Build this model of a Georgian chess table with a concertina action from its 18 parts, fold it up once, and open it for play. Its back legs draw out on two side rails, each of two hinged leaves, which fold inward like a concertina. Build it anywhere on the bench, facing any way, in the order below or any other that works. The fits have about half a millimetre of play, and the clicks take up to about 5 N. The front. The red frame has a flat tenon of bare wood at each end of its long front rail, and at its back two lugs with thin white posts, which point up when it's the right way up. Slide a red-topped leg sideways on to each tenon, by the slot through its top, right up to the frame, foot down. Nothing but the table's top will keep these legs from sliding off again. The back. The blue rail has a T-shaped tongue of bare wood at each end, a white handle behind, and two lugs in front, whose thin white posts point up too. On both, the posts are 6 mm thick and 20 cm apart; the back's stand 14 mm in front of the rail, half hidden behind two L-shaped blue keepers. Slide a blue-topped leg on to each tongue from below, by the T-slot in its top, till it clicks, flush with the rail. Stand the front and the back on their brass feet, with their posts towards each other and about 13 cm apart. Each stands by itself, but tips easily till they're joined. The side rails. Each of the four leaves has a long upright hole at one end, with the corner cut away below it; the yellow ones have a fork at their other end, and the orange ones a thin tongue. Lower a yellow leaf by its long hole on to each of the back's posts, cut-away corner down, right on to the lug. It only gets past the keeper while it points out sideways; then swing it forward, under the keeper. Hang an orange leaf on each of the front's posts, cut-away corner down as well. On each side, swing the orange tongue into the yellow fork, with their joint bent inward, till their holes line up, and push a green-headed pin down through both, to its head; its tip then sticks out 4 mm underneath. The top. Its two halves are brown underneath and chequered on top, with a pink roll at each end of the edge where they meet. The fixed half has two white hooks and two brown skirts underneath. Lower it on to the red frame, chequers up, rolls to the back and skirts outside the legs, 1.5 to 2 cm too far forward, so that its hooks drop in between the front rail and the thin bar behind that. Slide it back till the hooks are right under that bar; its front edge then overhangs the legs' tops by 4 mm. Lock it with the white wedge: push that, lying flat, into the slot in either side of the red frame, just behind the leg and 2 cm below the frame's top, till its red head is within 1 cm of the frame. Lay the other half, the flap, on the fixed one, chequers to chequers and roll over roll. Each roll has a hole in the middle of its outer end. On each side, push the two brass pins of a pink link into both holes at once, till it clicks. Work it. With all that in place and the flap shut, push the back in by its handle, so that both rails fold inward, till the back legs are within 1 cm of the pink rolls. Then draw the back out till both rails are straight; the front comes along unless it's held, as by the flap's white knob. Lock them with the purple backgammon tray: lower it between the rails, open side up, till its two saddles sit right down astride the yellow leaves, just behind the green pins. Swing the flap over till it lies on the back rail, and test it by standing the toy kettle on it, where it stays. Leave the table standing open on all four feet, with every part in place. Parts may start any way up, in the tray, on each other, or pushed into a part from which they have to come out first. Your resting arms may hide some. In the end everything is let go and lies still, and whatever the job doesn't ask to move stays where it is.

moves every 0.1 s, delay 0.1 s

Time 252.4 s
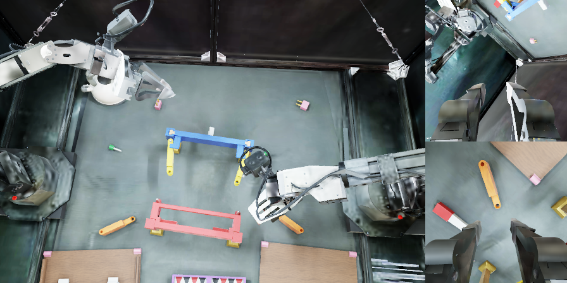C569 R546705286513599498418509444035 L484648336589546496473559576027

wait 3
R507507495496493499500
R514515491492487497500
R520521487489484497500
R522525486488484497500
R520528487490487497500
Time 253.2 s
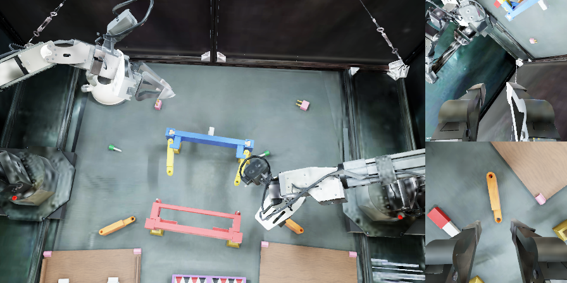C569 R551710283517598491429506430035 L484648336589546496473559576027

R516527490493492498500
R512524492495494499500
R509519494496496500500
R507516495498498500500
R505514496
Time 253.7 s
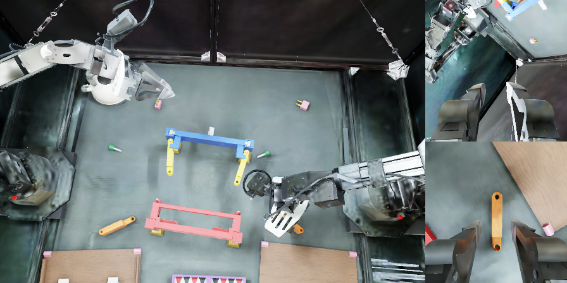C569 R557720280520597484438500422035 L484648336589546496473559576027

R503512497
R503510496
R503509496
R504509495
R504509496
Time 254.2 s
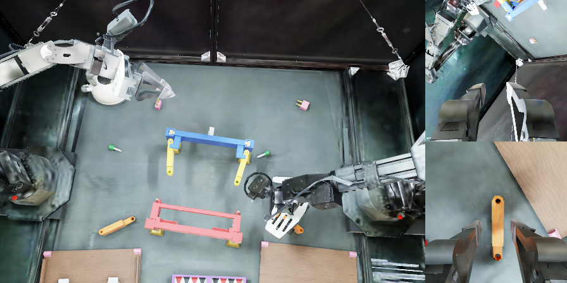C569 R558725279520597484438500422035 L484648336589546496473559576027

R503508496
R502505497
R502502497
R502501497500499499465
R502500497500499499465
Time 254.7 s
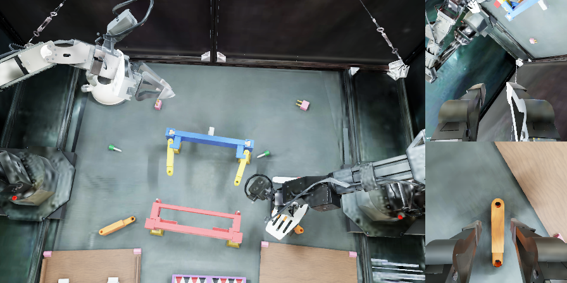C569 R559727278520597484438500422028 L484648336589546496473559576027

R502500497499499500478
R501500498499499500487
R501500499500499500487
R500500499500500500487
hold
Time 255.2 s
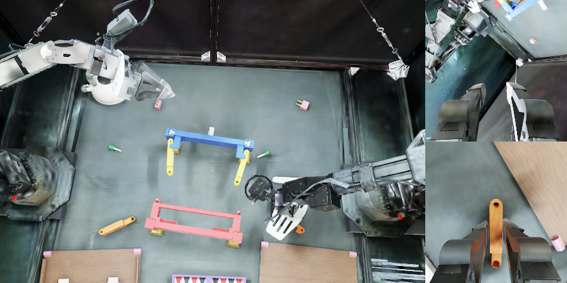C569 R559727278520597484438500421014 L484648336589546496473559576027

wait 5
R500490500
R500480500
R488466501500504501490
R473457501500509504490
R457452504499516506490
R448451507499520507490
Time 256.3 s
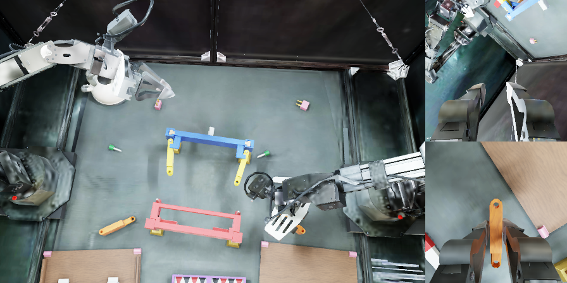C569 R555717277519597482434499425014 L484648336589546496473559576027

R445450511498522507490
R446447512498523507490
R449446515498523506490
R452446517498523506490
R458462518498520501490
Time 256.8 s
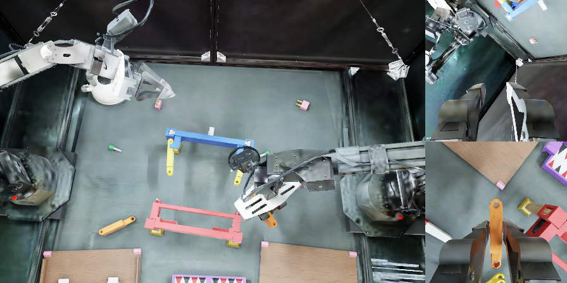C569 R534696281504597477413492451014 L484648336589546496473559576027

R465478518498517498490
R472489515498514496490
R478497513498511496490
R483501510499508497490
R487504509499506497490
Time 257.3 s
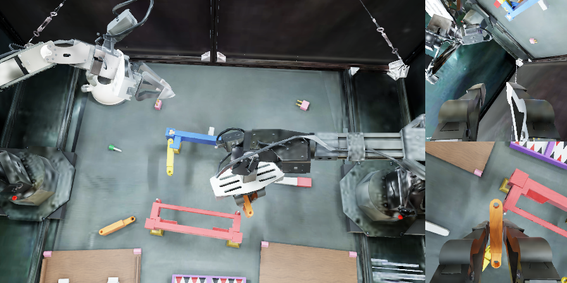C569 R523691286504596473404496471014 L484648336589546496473559576027

R489502508500505498490
R491500508500504499490
R492499507
R494501506
R495502505
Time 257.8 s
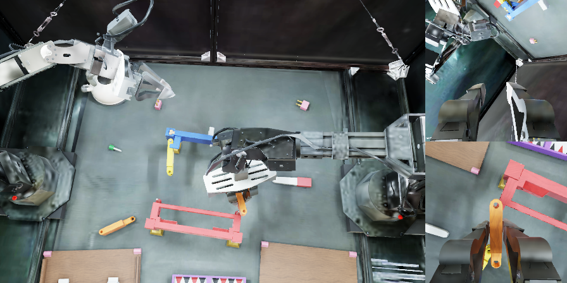C569 R521694288507596472403500475014 L484648336589546496473559576027

R495503505
R497502505
R499500505
R499498505
R499498505
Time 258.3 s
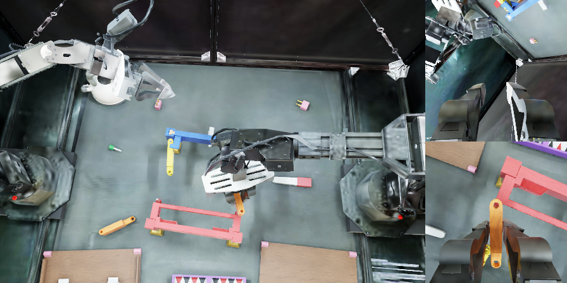C569 R520695288506596472403499476014 L484648336589546496473559576027

R499498505
R499498505
R499499503
R499499502
hold
R499498500
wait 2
R499500500
R499501500
R499503500
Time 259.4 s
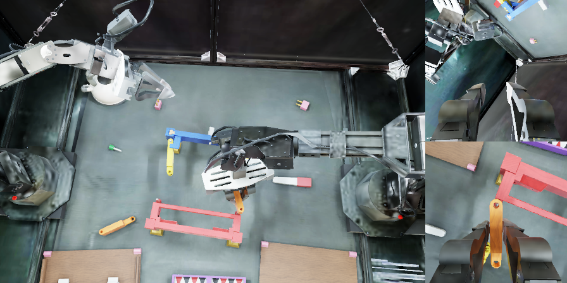C569 R519695289505596472403499477014 L484648336589546496473559576027

R500505500
R501507500
R502508500
R502509500
R502510500
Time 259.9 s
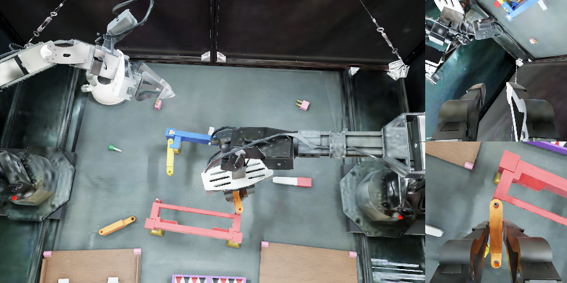C569 R519696289504596473403498477014 L484648336589546496473559576027

R502510500
R502510500
R502508500
R502506499
R502504499
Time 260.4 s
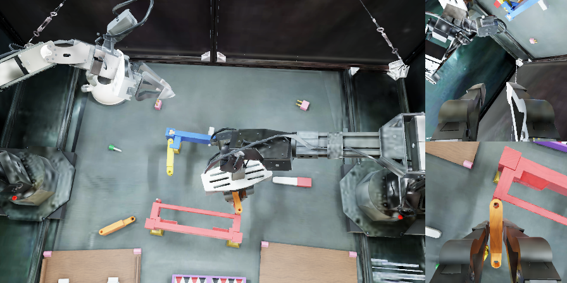C569 R519698289504596473403498477014 L484648336589546496473559576027

R503504500
R503504499
R503504499
R502503499
R501502500
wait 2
R500504500
R500506500
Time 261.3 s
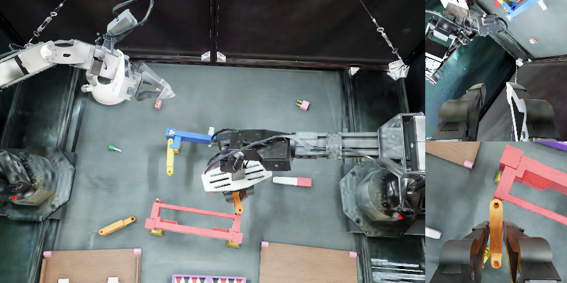C569 R519700289505596472403499477014 L484648336589546496473559576027

R500508500
R500508500
R500506500
R500505500
R499506499
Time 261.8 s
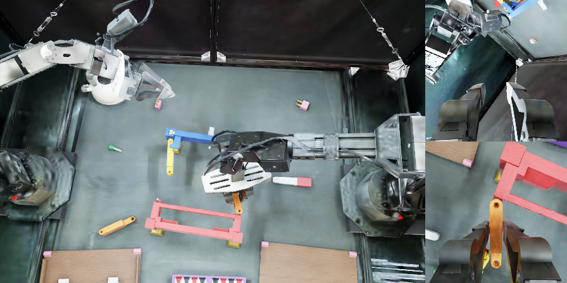C569 R519702289505596472403499477014 L484648336589546496473559576027

R499505499
R500505499
R500506499
R499505499
R500503499
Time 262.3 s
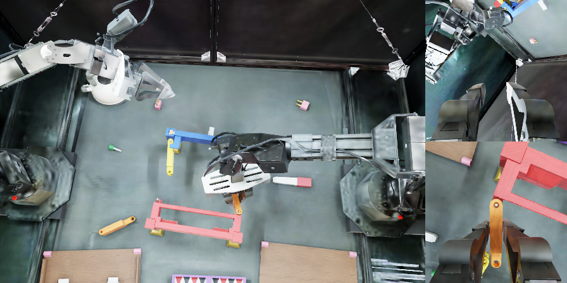C569 R519705289505596472403499477014 L484648336589546496473559576027

hold
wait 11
R500499499 L501510488497503504509
R499498499 L501519476495504507509
R499497499 L501518476496504506505
R500498499500500500517 L500521471496505508500
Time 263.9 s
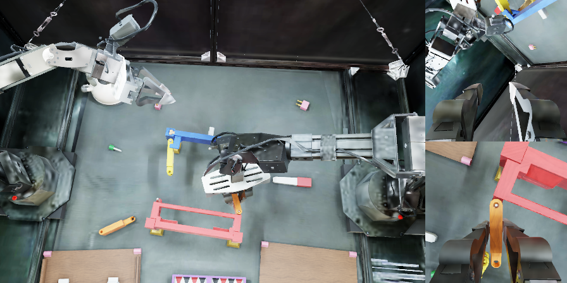C569 R519705289505596472403499477014 L484651333587550493472560575035

R499498499500500500517 L498525469496505509500
R499498499500500500514 L497528464495506511500
R499498500 L498521472497505508500
R498494500 L496521473497504508500
R497490501 L494525471497504510500
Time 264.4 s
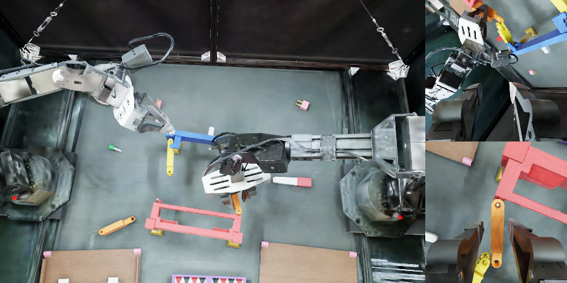C569 R520705289506596472403499477029 L483660321579559485469561573035

R497487502 L492528465497505512500
R497489502 L493522472498504509500
R496485504 L491523474499504509500
R495480506 L489525473499503510500
R495477507 L487528468499504512500
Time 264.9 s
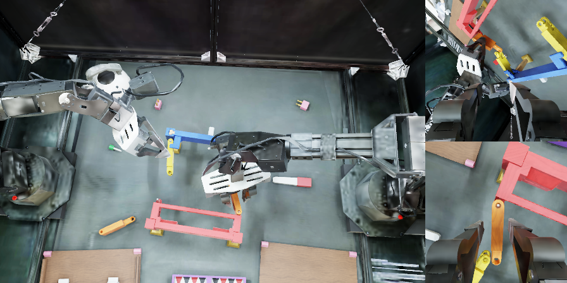C569 R520702289507596472403500476029 L479669309570569479463559572035

R496481507 L490521474500504509500
R496480507 L487522476501504509500
R496479507 L484526475501503510500
R496477508 L482527471502504511500
R497481507 L485522477502504509500
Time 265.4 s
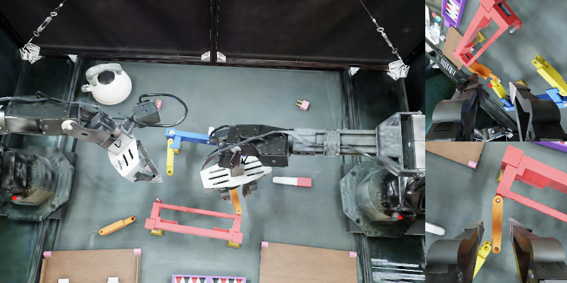C569 R519696291508596472403501476029 L474678298558578477458553574035

R497486505 L486518482502503507500
R497491504 L486518485502502507500
R497493503 L486516486502502506500
R497493502 L488514487502502505500
R497494502 L489511490502502505500
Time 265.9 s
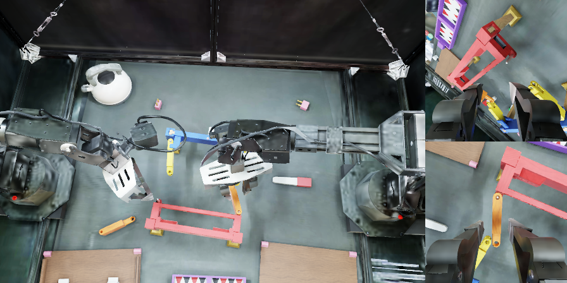C569 R519693292507596472403500476029 L468685291549584477455547576035

R498497502 L492509492502502503500
R499498501 L492508493502502503500
L493508493502501503500
L493507493502501503500
L493507493501501503500
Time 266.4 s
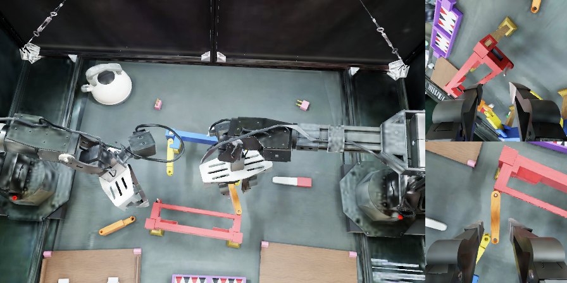C569 R518692292506596472403499477029 L465688288546586478454544577035

L494507495501501502500
L496505497
L498504498
L498503498
L498502499
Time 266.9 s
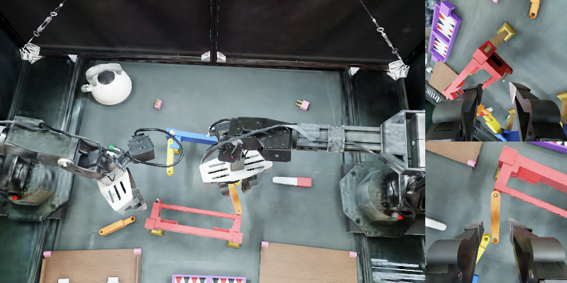C569 R518692292505596472403499477029 L464689287544587479454542578035

L498502499
hold
hold
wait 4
L490503492502501502500
L480506483505502503500
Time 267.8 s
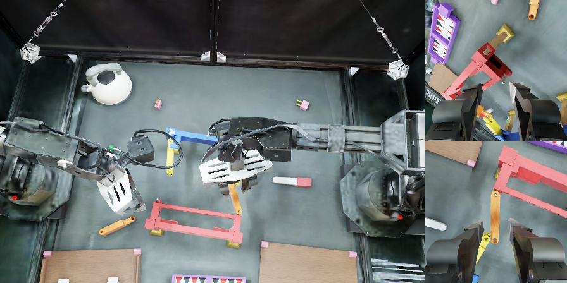C569 R518692292505596472403499477029 L463690287544588479454542578035

L474517479507504506500
L474526482509504509500
L476529487509503510500
L476532489511503510500
L474534491512503509500
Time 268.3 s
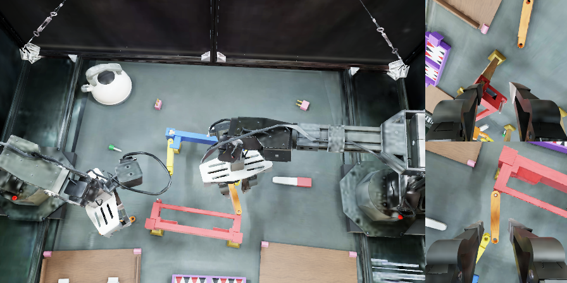C569 R518692292505596472403499477029 L453698279534593487453529583035

L475532493512503508500
L477533496513504507500
L477536499514504506500
L481532500513504505500
L488530502510504503500
